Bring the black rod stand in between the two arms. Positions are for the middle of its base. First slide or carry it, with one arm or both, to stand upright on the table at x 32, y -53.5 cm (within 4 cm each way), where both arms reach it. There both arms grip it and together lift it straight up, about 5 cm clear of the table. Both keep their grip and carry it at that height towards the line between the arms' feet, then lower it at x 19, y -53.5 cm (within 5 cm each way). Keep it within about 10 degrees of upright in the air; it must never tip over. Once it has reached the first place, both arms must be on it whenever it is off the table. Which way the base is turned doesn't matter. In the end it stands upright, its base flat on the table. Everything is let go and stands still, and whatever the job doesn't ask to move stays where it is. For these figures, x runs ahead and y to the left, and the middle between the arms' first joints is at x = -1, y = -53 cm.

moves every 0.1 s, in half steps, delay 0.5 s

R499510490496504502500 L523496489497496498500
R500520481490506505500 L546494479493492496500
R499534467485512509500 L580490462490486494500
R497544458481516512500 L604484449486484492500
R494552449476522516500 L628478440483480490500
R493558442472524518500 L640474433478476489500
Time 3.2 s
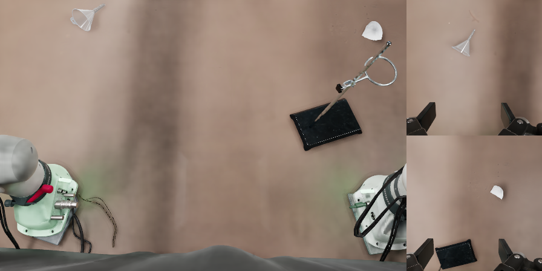C572 R632649415495600498600505500088e640587296 L403645427498600496600501495088e381587313

R492562436470526522500 L650472432477474488500
R491564434470526522500 L654474433475474487500
R491564434469528521500 L656476434475474487500
R488564432469528521500 L656478434475474487500
R485562432469528521500 L655476431475472487500
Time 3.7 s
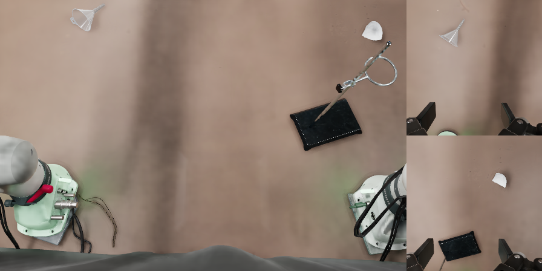C572 R632657408490599487599509492088e641587297 L420643418503599489600497504088e383588313

R485562432468528522500 L655476431475472487500
R484560431468528522500 L654476428475474487500
R484560431468530522500 L654476428475474487500
R482558433469530521500 L656476429475474487500
R480558434469530521500 L657478432475472487500
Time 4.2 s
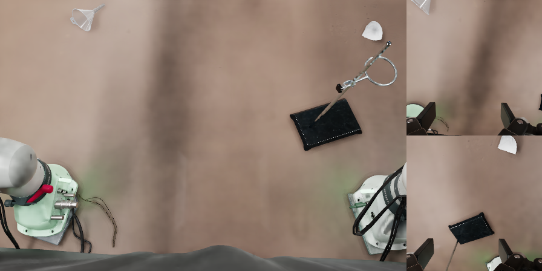C572 R631670396477593471596516476088e642587298 L449640405514596477597491521088e387589316

R477556434469528521500 L658480433475472487500
R475556433467528520500 L660480434475472487500
R473554434466530521500 L661482432475474487500
R470554435466530521500 L661482432475474487500
R469554436466530521500 L661482430475474487500
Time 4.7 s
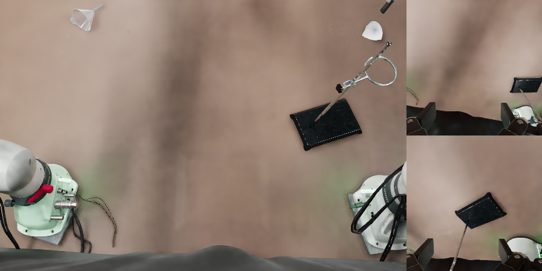C572 R630683383462582458589520459088e643588300 L478637390525591467592488538088e392591318

R467552435467530520500 L661484430475472487500
R463550438467530520500 L661486430475472487500
R460548438467530520500 L659488429475472487500
R457546441469530521500 L657490427475474487500
R456546442469530521500 L657492427473474486500
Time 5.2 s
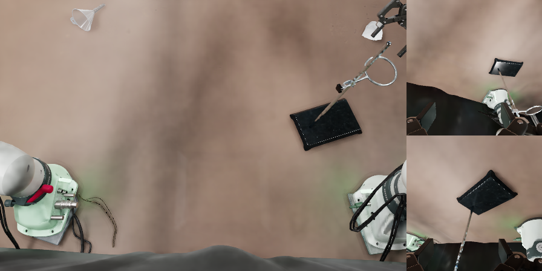C572 R626695371447568450579519442088e645589303 L506636377538584460583488554088e398593320

R452544445467530520500 L657496427473474486500
R448544447468530518500 L657500427473474486500
R445540452469530516500 L649504429473476486500
R445536457472528515500 L642508432475476487500
R448528466474526512500 L623510444477480488500
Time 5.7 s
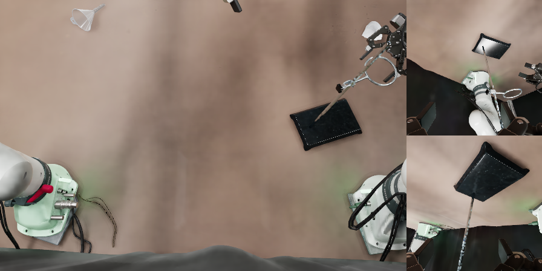C572 R619705358433551446568515428088e646591308 L535636363551575458572490569088e405596321

R453522473477524511500 L608512451478482489500
R458516484480520509500 L584510462482484491500
R462512489484518507500 L569508472484486492500
R470506496488514504500 L550502479487490494500
R475502499491512504500 L537496485489492495500
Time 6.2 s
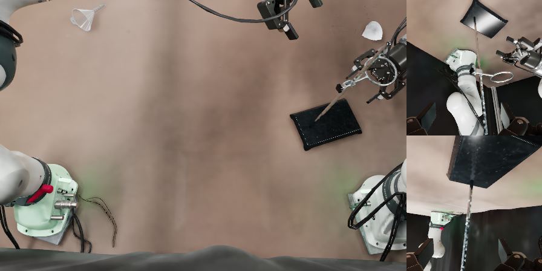C572 R610713348421533448557507418088e647594314 L561640349563566458560494580088e413600322

R482500503494510501500 L525490490491496495500
R485498505497508501500 L519486493491496495500
R487498506497508501500 L515484495493498496500
R489498507497508501500 L514484497493498496500
R490498505497508501500 L512484496495498497500
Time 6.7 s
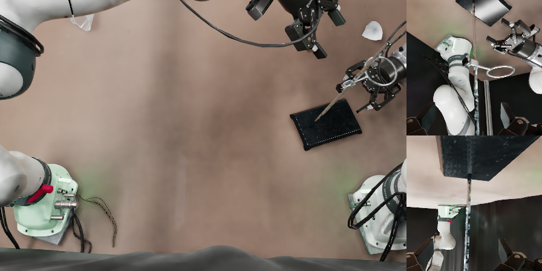C572 R605716344416525451551502414088e647596317 L572645344567561458554498584088e419604322

R490498505497508501500 L512484496495498497500
R491500504497506501500 L512488496
R496500502 L509492496
L507498497
L504500498
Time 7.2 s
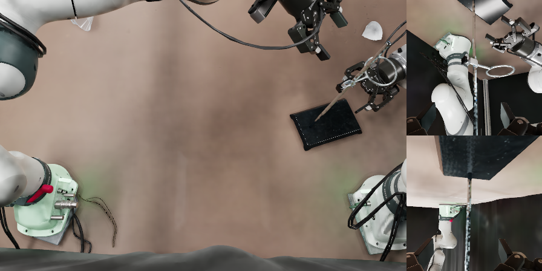C572 R604716344416524452550502413088e647596318 L573645344568560458553498585088e419604322

hold
hold
hold
hold
hold
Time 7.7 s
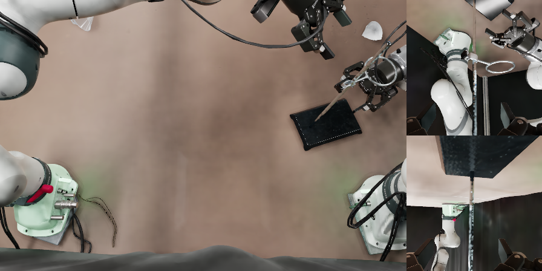C572 R603716345414523454548501412088e648596318 L575643343569558457553500585088e420605323

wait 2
R479510485 L520518491
R459520470 L541536483
R454522467 L546542482
R445524459 L559552477499500502500
R445522459 L558554482
R448520463 L555552487
R463514473 L540538496
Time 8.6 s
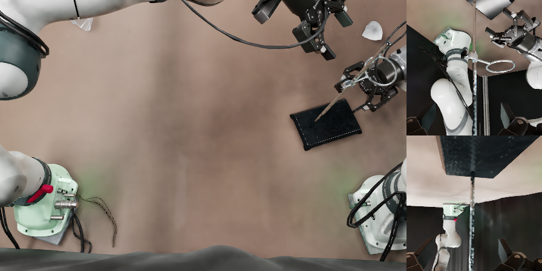C572 R601716344414523455547500412088e647596318 L576644342570558457552500585088e422606323

R468510476504496500500 L532530498505500503500
R472508481505498503500 L525524501505500503500
R474508482505498503500 L522522502507500504500
R475508483505498503500 L522524502508500502500
R478508482506496501500 L520524503508500502500
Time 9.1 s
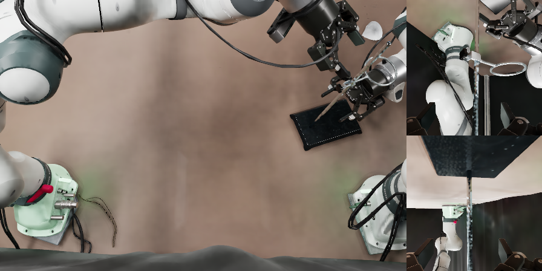C572 R592720338414523454547498412088e645596318 L586652336570556455553502585088e428612323

R479506485506496501500 L518522502508500502500
R479506485508496502500 L517522503507500504500
R479506485508496502500 L517520503507500504500
R481506486508496502500 L514520504507500504500
R487504487506496501500 L510516506505500503500
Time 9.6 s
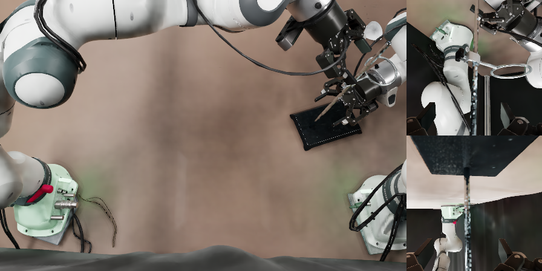C572 R588721336414522454546497411088e644596318 L590655334570556455553503585088e432616323

R492502490505498503500 L505514508505500503500
R495502492507498504500 L503510511508500502500
R494502494507498504500 L500508512508500502500
R496502495508498502500 L499508509508500502500
R496502495506498501500 L499510509508500502500
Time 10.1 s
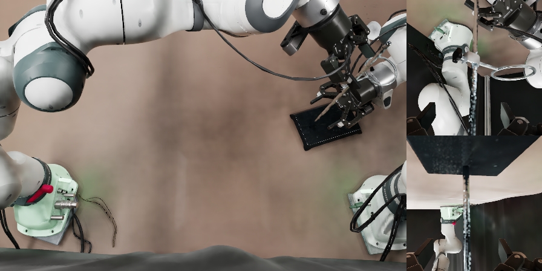C572 R585722334414523454547497412088e643596318 L593657332569556455553503585088e434619323

R498502496 L500508507505500503500
L501506506
L501504503
R503498502
R503498502
